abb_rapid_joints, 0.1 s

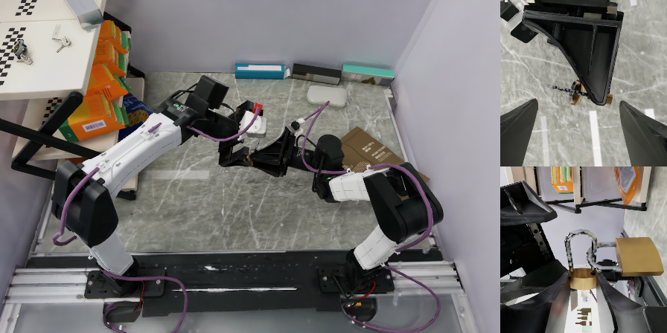R joints 21 92 30 62 -51 91, 272 -37 196, 31 95 -1, -1 -1 -100, 29. L joints -38 96 86 -40 40 48, 287 -19 226, 1 -82 -57, -98 11 -17, 88. Camera -202 26 943, 51 -5 -86, -3 -100 4
T_ROB_R: MoveAbsJ [21.2,92.2,29.7,61.9,-50.6,91.2], vmax, fine, tool0;
T_ROB_R: g_MoveTo 29.3;
T_ROB_L: MoveAbsJ [-37.7,95.5,86.2,-39.8,40.5,48.2], vmax, fine, tool0;
T_ROB_L: g_MoveTo 87.9;

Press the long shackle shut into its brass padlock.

T_ROB_R: MoveAbsJ [21.3,93.9,28.9,67.5,-50.5,93.7], vmax, fine, tool0;
T_ROB_R: g_MoveTo 0.0;
T_ROB_L: MoveAbsJ [-38.9,97.5,85.2,-36.9,38.1,47.1], vmax, fine, tool0;
T_ROB_L: g_MoveTo 88.4;
